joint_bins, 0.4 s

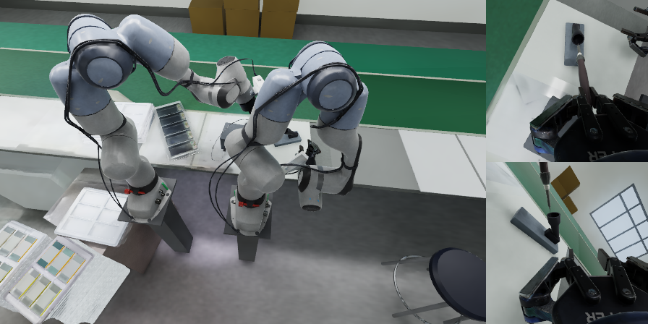R joints -49 18 -34 -167 99 87 -56, 273 -459 110, 99 0 -11, 9 -57 82, 47. L joints -67 0 13 -141 -26 160 -147, 327 -231 177, 9 -39 -92, -90 -43 9, 16. Camera -440 -250 941, 57 7 -82, 12 -99 0

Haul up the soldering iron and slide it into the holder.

128 128 128 128 128 128 128 135 128 135 127 133 120 129 134 0
